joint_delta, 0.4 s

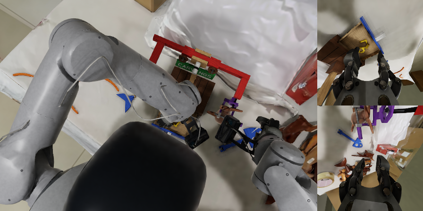R joints 18 -27 -2 -128 -27 -28 71, 412 -177 248, 48 15 -86, 86 12 50, 33. L joints -33 -87 49 -100 5 -26 -35, 331 57 67, -3 3 -100, -92 38 4, 48. Camera 122 -30 1221, 19 12 -97, 54 -84 0

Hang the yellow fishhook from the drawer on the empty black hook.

R500500500500500500500501 L521498475538760352623501
